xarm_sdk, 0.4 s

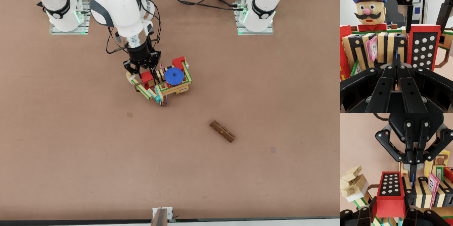R 430 -64 207, 22 14 -97, -33 94 6, 45. L 389 -33 157, 93 36 0, 36 -93 -4, 1. Camera 885 16 1050, -32 2 -95, 1 100 2
right.set_servo_cartesian([430.1, -64.5, 207.4, 176.5, 14.8, -161.4])
right.set_gripper_position(431)
left.set_servo_cartesian([389.1, -33.1, 157.3, -93.6, -87.6, -65.0])
left.set_gripper_position(13)

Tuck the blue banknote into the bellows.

right.set_servo_cartesian([429.4, -61.2, 209.9, 177.5, 14.8, -161.0])
right.set_gripper_position(37)
left.set_servo_cartesian([387.3, -30.7, 159.0, -57.9, -89.2, -100.1])
left.set_gripper_position(0)
